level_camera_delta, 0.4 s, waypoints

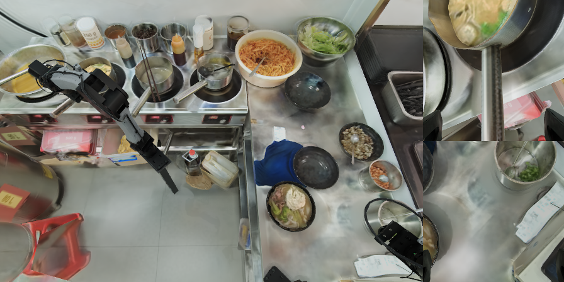R 510 652 10, 34 88 34, 72 -1 -70, 98. L -621 792 648, -26 80 54, 75 52 -41, 83. Camera 965, 0 90 44, 100 0 0

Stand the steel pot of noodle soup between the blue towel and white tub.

R500500500 L485536514501502499499
